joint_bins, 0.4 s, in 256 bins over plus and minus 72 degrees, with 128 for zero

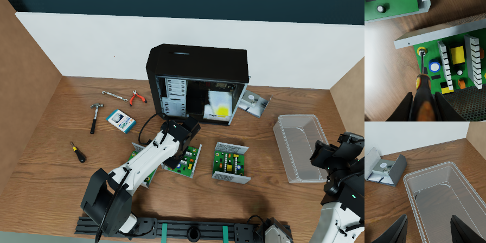R joints -41 55 52 -28 -23 -11, 274 -408 286, 85 -23 -47, -28 -96 -5, 39. L joints -35 95 76 -73 -6 -95, 245 102 140, 3 11 -99, 88 -48 -2, 19. Camera 6 48 870, 50 3 -87, 6 -100 0

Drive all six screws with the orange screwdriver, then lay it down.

128 128 128 128 128 128 109 128 128 126 130 128 128 0
